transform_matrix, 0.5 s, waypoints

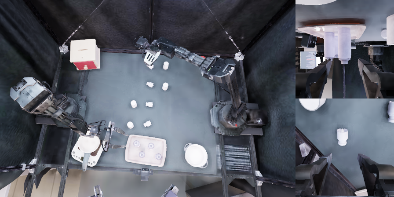R 323 5 91, 12 25 -96, -89 46 0, 50. L -162 111 84, -17 -92 -35, 98 -19 1, 50. Camera -235 -12 1015, 32 1 -95, 5 -100 0
right matrix: -0.439 -0.890 0.124 0.323 -0.854 0.456 0.249 0.005 -0.279 0.003 -0.960 0.091; gripper: 0.050
left matrix: 0.079 0.982 -0.174 -0.162 0.339 -0.191 -0.921 0.111 -0.938 0.014 -0.347 0.084; gripper: 0.050

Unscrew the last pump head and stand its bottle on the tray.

right matrix: -0.442 -0.887 0.134 0.325 -0.847 0.462 0.262 0.000 -0.294 0.003 -0.956 0.098; gripper: 0.051
left matrix: 0.087 0.980 -0.178 -0.164 0.343 -0.197 -0.918 0.114 -0.935 0.019 -0.354 0.083; gripper: 0.051
